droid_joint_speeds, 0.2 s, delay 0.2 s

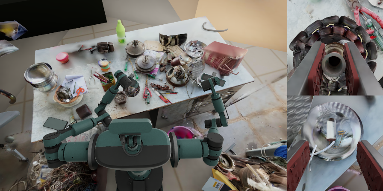R joints 145 -64 65 93 16 -105 -137, 541 -572 186, 57 -28 -77, -45 -90 -1, 39. L joints -133 -126 131 -84 3 114 -18, 506 29 212, 37 -21 -91, -54 -84 -3, 14. Camera -138 -47 1189, 48 -1 -88, -2 -100 0

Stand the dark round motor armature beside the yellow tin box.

[0.00, 0.00, 0.00, 0.00, 0.00, 0.00, 0.00, 0.56, -0.48, 0.28, -0.39, 0.89, -0.30, -0.70, 0.19, 1.00]
